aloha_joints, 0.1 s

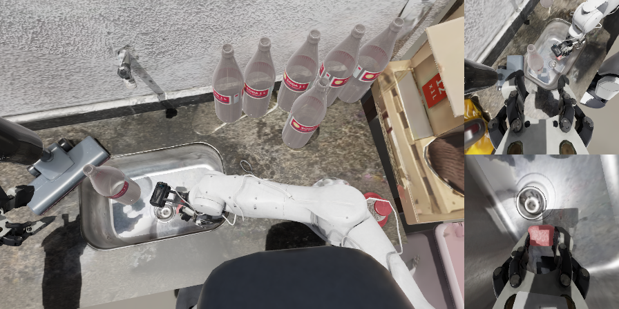R joints -22 -92 -11 -64 -15 2 46, 346 172 27, 2 45 -89, 92 -35 -16, 44. L joints 120 -30 -151 -108 -20 -54 -83, 323 417 392, 47 -60 -64, -79 -62 0, 62. Camera 190 30 1053, 30 -3 -95, -10 -99 0
[2.089, -0.524, -2.641, -1.885, -0.351, -0.936, -1.444, 0.52, -0.387, -1.599, -0.187, -1.114, -0.267, 0.027, 0.805, 0.37]

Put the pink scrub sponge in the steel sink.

[2.089, -0.524, -2.641, -1.885, -0.351, -0.936, -1.444, 0.53, -0.391, -1.602, -0.188, -1.107, -0.270, 0.024, 0.801, 0.65]
